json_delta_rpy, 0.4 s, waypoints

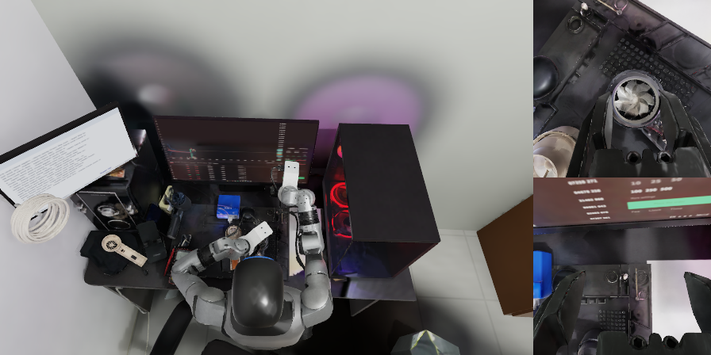R 429 -75 196, 60 3 -80, -7 -99 -9, 82. L 283 9 80, 49 -47 -73, -77 -63 -12, 38. Camera -151 10 1206, 53 -2 -85, 1 -100 2

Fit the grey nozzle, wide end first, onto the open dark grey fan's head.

{"right": {"position": {"x": 0.0, "y": 0.1, "z": 0.0}, "rotation": {"roll": -0.1, "pitch": 0.0, "yaw": 0.1}, "grip": 1.00}, "left": {"position": {"x": 0.0, "y": -2.4, "z": -8.6}, "rotation": {"roll": -0.2, "pitch": -0.3, "yaw": -0.6}, "grip": 0.00}}
